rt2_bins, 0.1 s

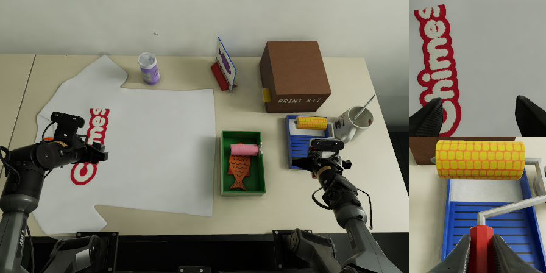R 271 -371 112, 73 -13 -67, -10 -99 9, 20. L 264 296 189, 45 -10 -89, -22 -98 0, 67. Camera 2 -1 874, 39 -3 -92, -2 -100 3

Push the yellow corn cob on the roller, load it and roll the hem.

0 131 125 125 129 130 128 245 128 128 128 128 128 128 83
